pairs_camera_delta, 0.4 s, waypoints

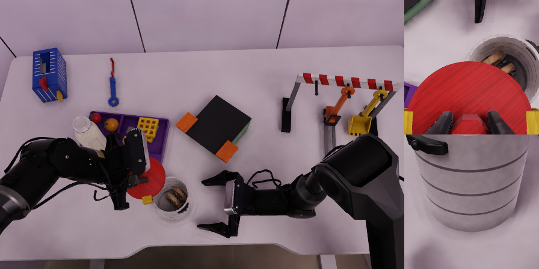R 8 165 828, -90 12 42, 10 -88 46, 99. L -125 82 713, 45 21 87, 19 93 -32, 20. Camera 850, -3 -44 -90

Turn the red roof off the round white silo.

R: position x=-2 y=-6 z=-10 rotation rx=+1.7 ry=-2.1 rz=+0.4 grip=+1 | L: position x=-60 y=-19 z=-14 rotation rx=+6.8 ry=-3.9 rz=-9.3 grip=-20
